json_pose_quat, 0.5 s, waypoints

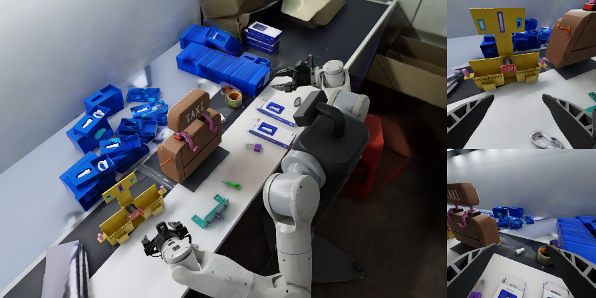R 352 -399 269, 88 39 -27, 39 -92 -4, 82. L 357 395 153, 74 -33 -59, -40 -92 1, 82. Camera -124 705 1227, 36 -53 -77, -83 -56 0
{"right": {"position": [0.352, -0.399, 0.269], "rotation": [0.136, -0.782, -0.150, -0.590], "gripper": 0.082}, "left": {"position": [0.357, 0.395, 0.153], "rotation": [0.097, 0.872, -0.182, 0.444], "gripper": 0.082}}

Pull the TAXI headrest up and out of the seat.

{"right": {"position": [0.368, -0.368, 0.281], "rotation": [0.170, -0.772, -0.195, -0.581]}, "left": {"position": [0.375, 0.362, 0.167], "rotation": [0.118, 0.859, -0.207, 0.454], "gripper": 0.007}}
